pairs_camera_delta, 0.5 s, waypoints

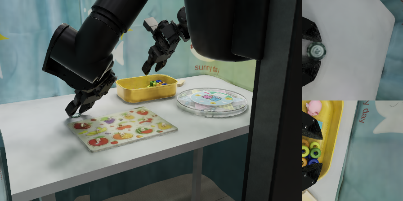R 1 -125 1438, -26 50 83, 81 -35 47, 49. L -274 47 1194, -50 54 68, 67 -25 70, 39. Camera 465, 0 -94 -34

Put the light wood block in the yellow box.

R: position x=+55 y=+0 z=+30 rotation rx=-0.9 ry=+18.8 rz=+11.8 grip=+1 | L: position x=-3 y=-36 z=-12 rotation rx=+0.0 ry=+0.4 rz=+0.4 grip=-13
